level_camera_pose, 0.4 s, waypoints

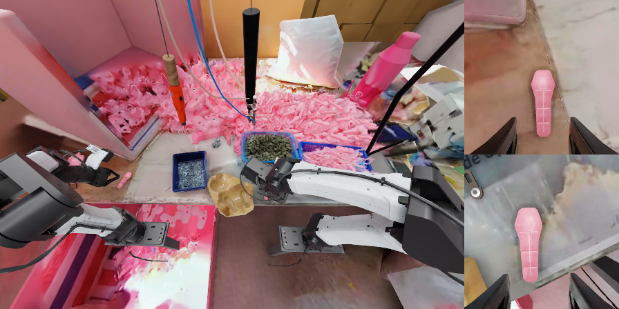R 143 595 236, 16 95 28, 89 -2 -46, 46. L -499 580 303, 15 89 44, 95 0 -32, 42. Camera 663, -1 82 57, 100 2 0
R536649309516595528589498454046 L375645326515589544595500468042

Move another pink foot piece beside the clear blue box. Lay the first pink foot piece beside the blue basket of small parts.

R534661311516594529589499455046 L375660324515589543595499468042
